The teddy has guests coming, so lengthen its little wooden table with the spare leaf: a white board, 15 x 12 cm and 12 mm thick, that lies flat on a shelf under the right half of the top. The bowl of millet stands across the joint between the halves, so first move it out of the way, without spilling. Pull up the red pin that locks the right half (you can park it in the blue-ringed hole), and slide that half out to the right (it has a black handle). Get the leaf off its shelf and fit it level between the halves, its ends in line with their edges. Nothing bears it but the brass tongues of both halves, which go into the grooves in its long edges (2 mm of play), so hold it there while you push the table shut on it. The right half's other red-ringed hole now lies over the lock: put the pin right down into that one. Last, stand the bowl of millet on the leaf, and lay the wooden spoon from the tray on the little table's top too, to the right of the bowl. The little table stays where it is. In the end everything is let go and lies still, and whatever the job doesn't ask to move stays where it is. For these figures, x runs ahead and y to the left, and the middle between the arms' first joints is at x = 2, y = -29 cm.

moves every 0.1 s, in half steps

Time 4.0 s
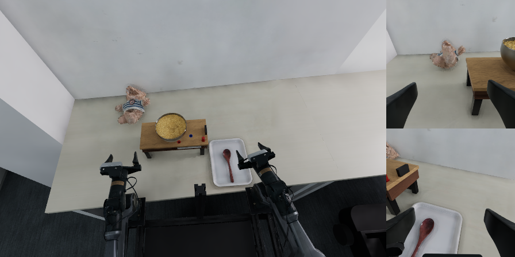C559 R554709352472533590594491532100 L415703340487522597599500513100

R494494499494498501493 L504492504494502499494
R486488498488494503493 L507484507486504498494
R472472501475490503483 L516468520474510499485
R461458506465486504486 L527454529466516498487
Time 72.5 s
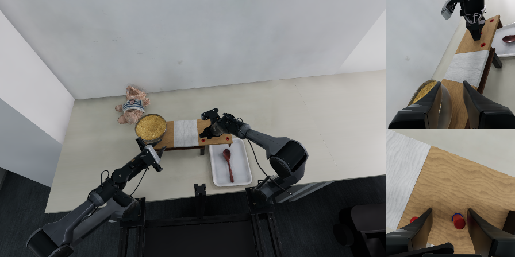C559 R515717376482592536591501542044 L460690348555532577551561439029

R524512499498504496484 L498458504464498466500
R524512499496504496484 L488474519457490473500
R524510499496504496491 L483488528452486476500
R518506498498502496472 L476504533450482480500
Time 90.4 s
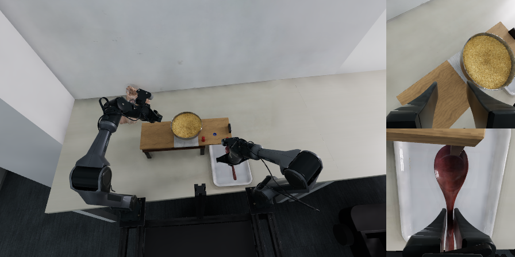C559 R540739345501599513599498511010 L452687380544581538583480447040

R494488501
R492488503
R492488503
R494492501
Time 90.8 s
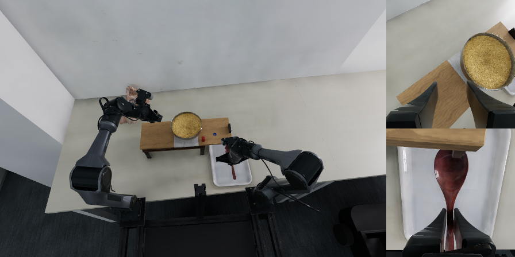C559 R539738345500599514599499511010 L452687380544581538583480447040

R496496500
hold
hold
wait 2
R501500488
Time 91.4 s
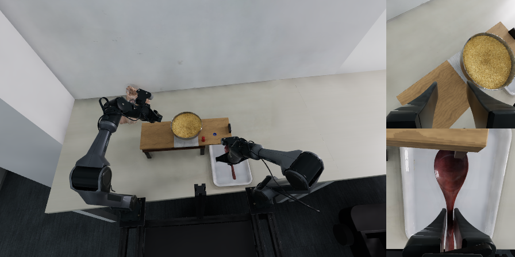C559 R538737345499599514599499511010 L452687380544581538583480447040

R503500476
R506502452
R510504433
R502474446500490498491
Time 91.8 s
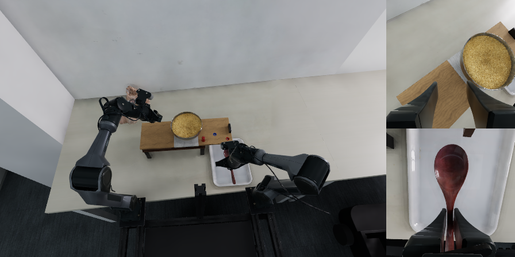C559 R537736338497599515599501513010 L452687380544581538583480447040

R494442465502480498491
R483410488504470498491
R472388501506464501491
R468390518504462500491
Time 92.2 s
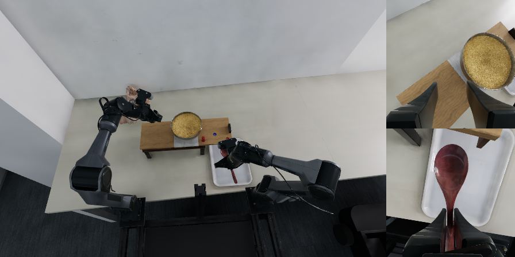C559 R533720336494598517596501530010 L452687380544581538583480447040

R468400531504460500491
R474432549504466498491
R476458566502470498491
R480482564500478496491
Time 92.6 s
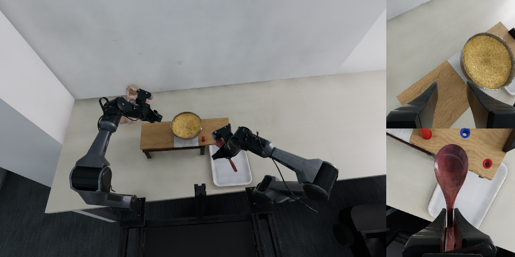C559 R528708345489598517588501547010 L452687380544581538583480447040

R482494570500480498491
R481500576502482498491
R480502586502480500491
R482502564502486502491
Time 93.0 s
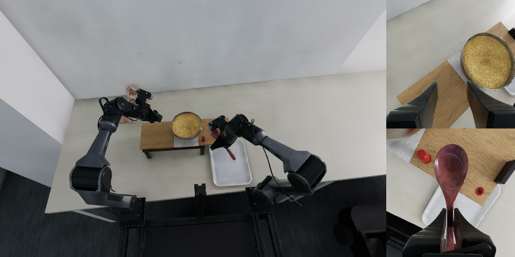C559 R525707356488598516582500557010 L452687380544581538583480447040

R482504566504486502491
R481504574504486502491
R478502588504484502491
R482502566504488502491
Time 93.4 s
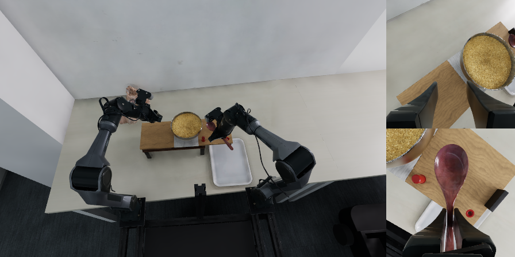C559 R523707366486598515578501563010 L452687380544581538583480447040

R484506567502488502491
R483510575502486500491
R484512573502488500491
R488530555496490496491
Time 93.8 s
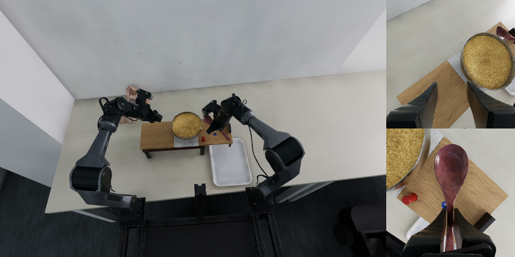C559 R520708377485598515573501569010 L452687380544581538583480447040

R493544540491494493491
R497554524489498491491
R503556512491500491491
R503544506495500493491
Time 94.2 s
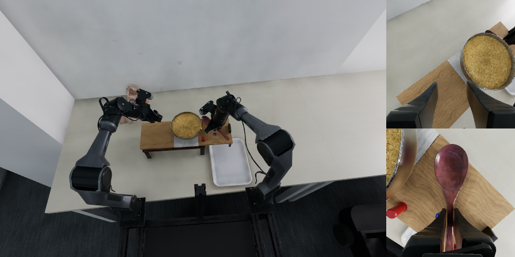C559 R518715381488599509571502571010 L452687380544581538583480447040

R503532506
R504524502
R504518502
R504516502
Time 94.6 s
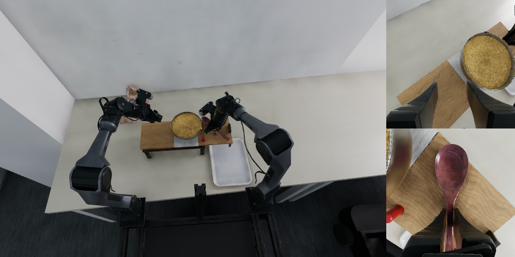C559 R518717381489599509571502571010 L452687380544581538583480447040

R504514502
R504514502498500498517
R504514502498500498517
R504512502498500498512
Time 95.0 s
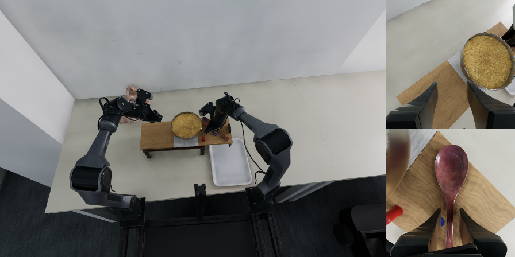C559 R518718381489599508571502571024 L452687380544581538583480447040

R504508500
R504504500
hold
R502488502504502502500
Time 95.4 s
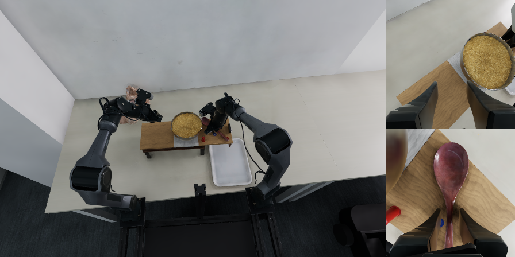C559 R519719381490599508570502571025 L452687380544581538583480447040

R500474502506502505500
R502448496511502511500
R505424491516502516500
R516418470522500523507
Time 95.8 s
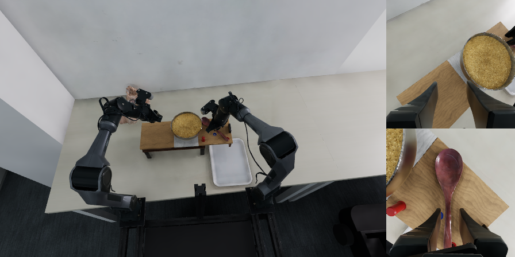C559 R520711381485598515571500571027 L452687380544581538583480447040

R526424451523500525507
R531438437525500527511
R532446435525500527508
R525456444521502525500
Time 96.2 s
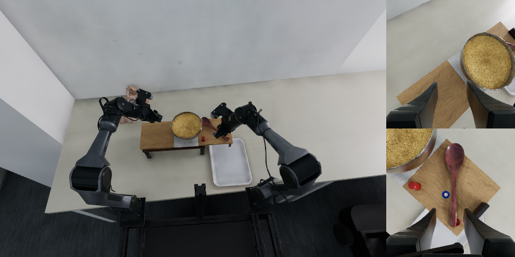C559 R525703372474593526570500571038 L452687380544581538583480447040

R522460452518502522508
R519464458516500520508
R517468462514500516500
R512472467513500514500
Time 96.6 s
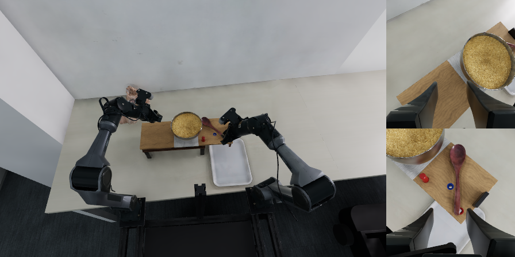C559 R530697364464587535571501571046 L452687380544581538583480447040

R509476475511500513500
R504482482509500511500
R502484484507500509500
R502484486507502509500
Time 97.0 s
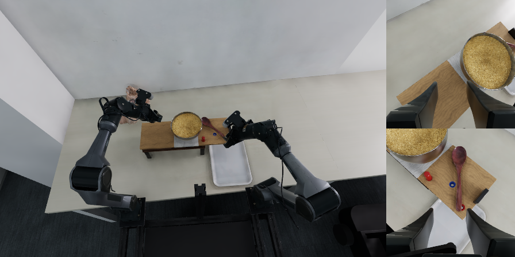C559 R531695361461584538570501571046 L452687380544581538583480447040

R504484486505502509500
R504484486505500509500
R504484486505500509500
R502486486505500507500
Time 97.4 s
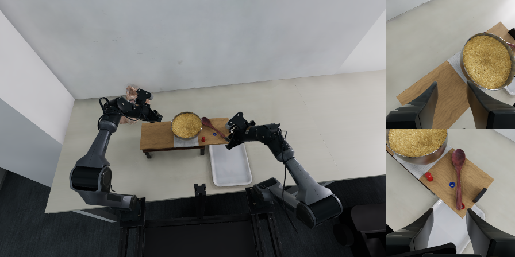C559 R532693359459581541571500571046 L452687380544581538583480447040

R499490490
R499494492
R497494494
R496494496
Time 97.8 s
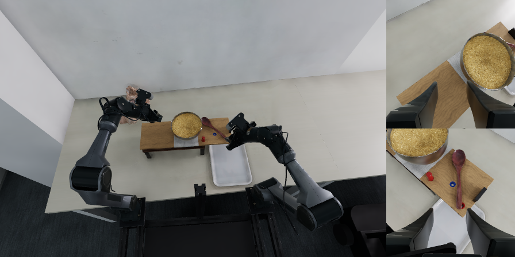C559 R533693358458581542571500571046 L452687380544581538583480447040

R496494496
R496494496
R496494496
R498496498
hold
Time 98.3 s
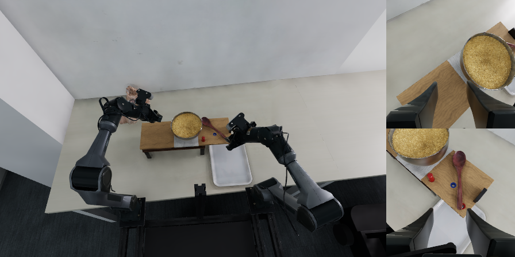C559 R532692358457580542571501571046 L452687380544581538583480447040

hold
hold
hold
hold
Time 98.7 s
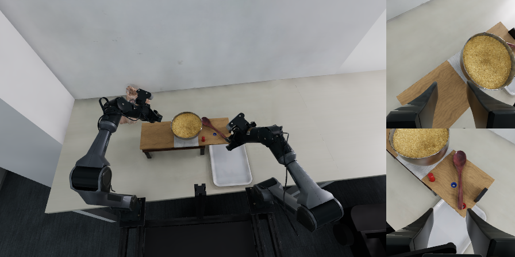C559 R532693358457580542571501571046 L452687380544581538583480447040

hold
hold
hold
hold
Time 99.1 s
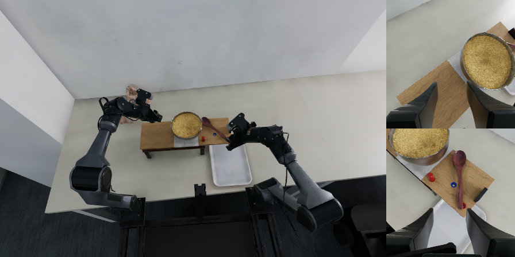C559 R532693358457580542571501570046 L452687380544581538583480447040

hold
hold
hold
hold
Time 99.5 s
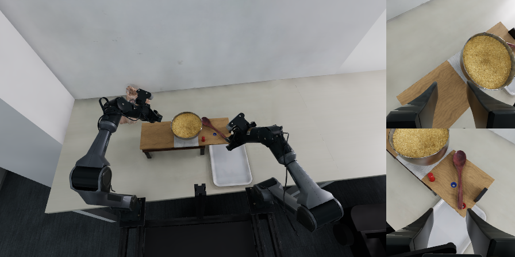C559 R532693358457580542571501571046 L452687380544581538583480447040

done
